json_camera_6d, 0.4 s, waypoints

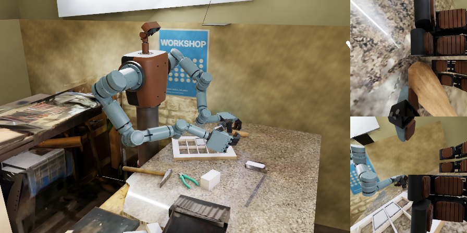R 289 75 1684, 18 -47 86, -66 -71 -25, 66, tips -75 -66 114, -90 -144 119, -66 -155 116, -14 -82 62, 5 -92 53. L 396 102 2126, 0 94 34, 65 -26 72, 47, tips -70 74 107, -83 141 115, -52 134 110, -12 83 62, 8 92 54. Base. Camera 843, 0 -94 -34
{"right": {"position": [0.289, 0.075, 1.684], "rotation": [-0.727, 0.530, 0.437, -0.664, -0.706, -0.247], "gripper": 0.066, "thumb": [-0.075, -0.066, 0.114], "index": [-0.090, -0.144, 0.119], "middle": [-0.066, -0.155, 0.116], "ring": [-0.014, -0.082, 0.062], "little": [0.005, -0.092, 0.053]}, "left": {"position": [0.396, 0.102, 2.126], "rotation": [-0.764, -0.219, 0.607, 0.646, -0.262, 0.717], "gripper": 0.047, "thumb": [-0.070, 0.074, 0.107], "index": [-0.083, 0.141, 0.115], "middle": [-0.052, 0.134, 0.110], "ring": [-0.012, 0.083, 0.062], "little": [0.008, 0.092, 0.054]}, "base": [0.000, 0.000, 0.000]}

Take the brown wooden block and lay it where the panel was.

{"right": {"position": [0.290, 0.076, 1.684], "rotation": [-0.726, 0.530, 0.438, -0.664, -0.706, -0.247], "gripper": 0.068, "thumb": [-0.074, -0.067, 0.113], "index": [-0.089, -0.142, 0.119], "middle": [-0.065, -0.154, 0.116], "ring": [-0.014, -0.082, 0.062], "little": [0.005, -0.092, 0.053]}, "left": {"position": [0.376, 0.056, 2.077], "rotation": [-0.730, -0.111, 0.674, 0.683, -0.127, 0.719], "gripper": 0.026, "thumb": [-0.070, 0.074, 0.107], "index": [-0.083, 0.142, 0.115], "middle": [-0.052, 0.134, 0.110], "ring": [-0.012, 0.082, 0.061], "little": [0.008, 0.092, 0.053]}, "base": [0.000, 0.000, 0.000]}
